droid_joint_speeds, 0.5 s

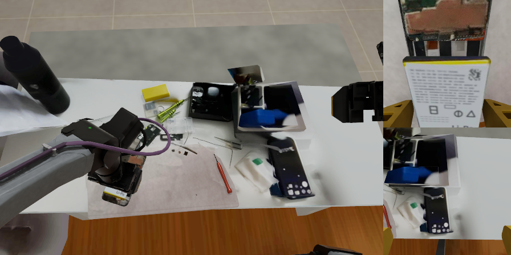R joints -13 77 97 -82 -5 -10, 279 -358 308, 47 -2 -88, -3 -100 0, 93. L joints -35 101 64 -54 0 -14, 244 136 45, 0 1 -100, -36 -93 -1, 58. Camera 54 -4 719, 43 -7 -90, -8 -100 4

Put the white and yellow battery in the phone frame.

[0.00, 0.00, 0.00, 0.00, 0.00, 0.00, 0.00, 0.01, 0.08, -0.06, 0.14, 0.00, 0.01, 0.43]
